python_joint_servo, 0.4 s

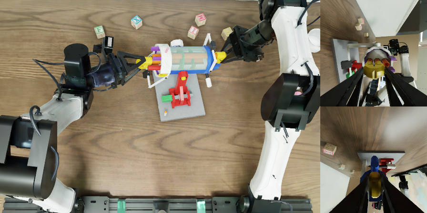R joints -5 140 134 -93 -34 72, 443 -189 129, -10 56 -82, -98 -19 -1, 22. L joints -6 100 45 32 56 -66, 398 68 166, 43 -88 -22, 2 -24 97, 45. Camera 40 33 856, 32 -3 -95, 0 -100 4
right.servo_j([-0.081, 2.441, 2.336, -1.628, -0.595, 1.249])
right.gripper.move(0.022)
left.servo_j([-0.110, 1.752, 0.793, 0.561, 0.970, -1.150])
left.gripper.move(0.045)

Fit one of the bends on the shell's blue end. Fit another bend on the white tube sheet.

right.servo_j([-0.086, 2.455, 2.347, -1.633, -0.590, 1.257])
right.gripper.move(0.000)
left.servo_j([-0.110, 1.746, 0.792, 0.563, 0.967, -1.155])
left.gripper.move(0.000)
